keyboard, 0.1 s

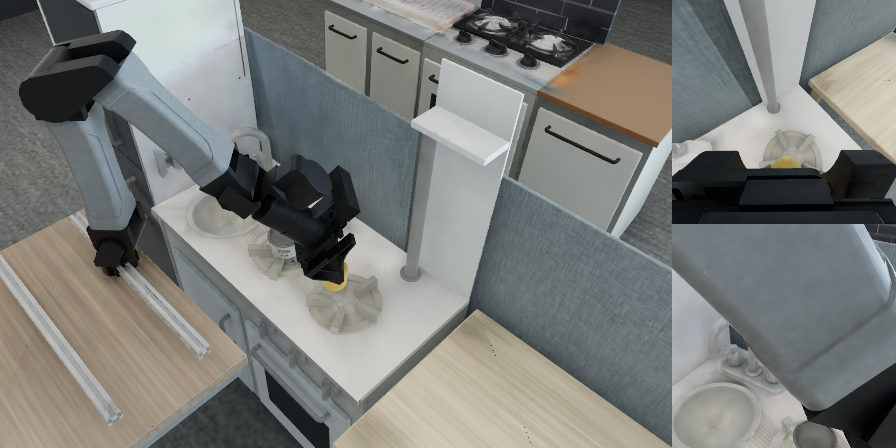R -4 718 622, 70 70 11, 16 -1 -99, 43. Camera 796, 0 70 71, 100 0 0

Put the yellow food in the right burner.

> d2 f1 s2 e1 x15
